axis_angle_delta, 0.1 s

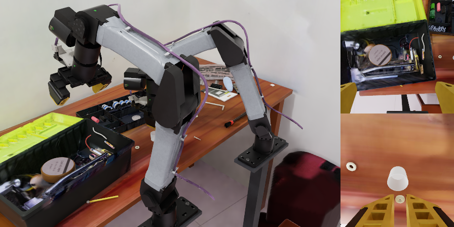R 308 -19 59, 0 0 -100, 13 -99 0, 10. L 277 276 305, 46 1 -89, 0 -100 -1, 93. Camera -482 670 733, 62 -60 -51, -69 -72 0

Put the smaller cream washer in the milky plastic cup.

right position: 0.2 0.3 -0.1; rotation: 0.54 -0.58 -0.61 0.8; gripper: 0.6
left position: 0.0 0.0 0.0
